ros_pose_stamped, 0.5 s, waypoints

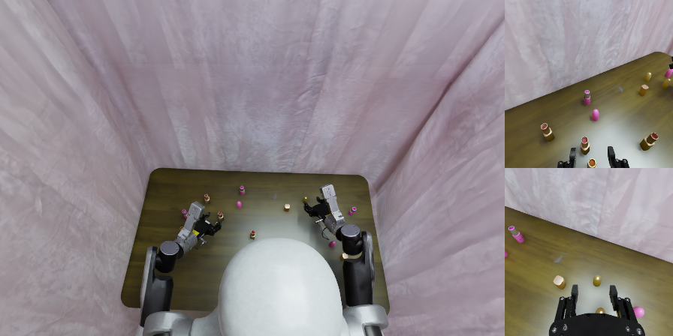R 457 -223 125, 77 26 -58, 32 -95 0, 49. L 398 171 135, 67 -46 -58, -56 -83 1, 49. Camera 17 30 1185, 50 -2 -87, -4 -100 0
right_pose: {position: {x: 0.4569, y: -0.2228, z: 0.1248}, orientation: {x: -0.876, y: -0.145, z: -0.453, w: 0.075}}
right_gripper: {position: 0.0490}
left_pose: {position: {x: 0.3978, y: 0.1712, z: 0.1349}, orientation: {x: 0.850, y: -0.259, z: 0.437, w: 0.140}}
left_gripper: {position: 0.0492}

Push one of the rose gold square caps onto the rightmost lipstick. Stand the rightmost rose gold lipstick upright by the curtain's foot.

right_pose: {position: {x: 0.4542, y: -0.1413, z: 0.0742}, orientation: {x: -0.872, y: -0.162, z: -0.454, w: 0.083}}
right_gripper: {position: 0.0438}
left_pose: {position: {x: 0.3426, y: 0.0413, z: 0.0849}, orientation: {x: 0.803, y: -0.376, z: 0.418, w: 0.196}}
left_gripper: {position: 0.0437}
